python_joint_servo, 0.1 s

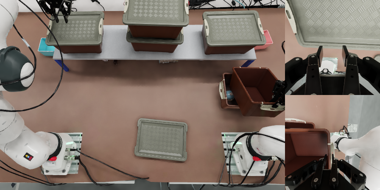R joints -1 -49 -11 -160 -1 86 88, 166 -544 283, -41 16 -90, -90 4 42, 23. L joints -32 21 30 -77 -7 78 -4, 563 433 390, -30 8 -95, -2 -100 -8, 40. Camera -43 32 1036, 32 2 -95, 0 -100 -3
right.servo_j([-0.024, -0.862, -0.184, -2.785, -0.019, 1.505, 1.533])
right.gripper.move(0.023)
left.servo_j([-0.567, 0.367, 0.517, -1.344, -0.127, 1.365, -0.068])
left.gripper.move(0.040)

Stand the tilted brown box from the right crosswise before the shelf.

right.servo_j([-0.030, -0.880, -0.182, -2.796, -0.028, 1.506, 1.533])
right.gripper.move(0.000)
